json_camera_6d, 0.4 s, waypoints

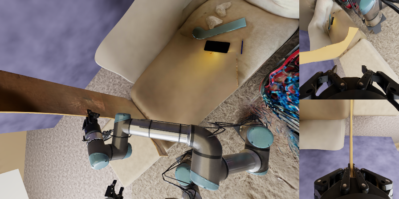R -339 72 823, -42 -62 66, -65 72 25, 8. L -197 544 955, 23 -60 77, 38 78 50, 88. Camera 1207, -42 -6 -90
{"right": {"position": [-0.339, 0.072, 0.823], "rotation": [0.630, 0.320, 0.707, -0.650, 0.716, 0.255], "gripper": 0.008}, "left": {"position": [-0.197, 0.544, 0.955], "rotation": [0.894, -0.181, -0.409, 0.384, 0.779, 0.496], "gripper": 0.088}}

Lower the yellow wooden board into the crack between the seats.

{"right": {"position": [-0.282, 0.099, 0.977], "rotation": [0.631, 0.317, 0.708, -0.648, 0.717, 0.256], "gripper": 0.000}, "left": {"position": [-0.197, 0.544, 0.955], "rotation": [0.895, -0.180, -0.409, 0.384, 0.779, 0.496], "gripper": 0.087}}
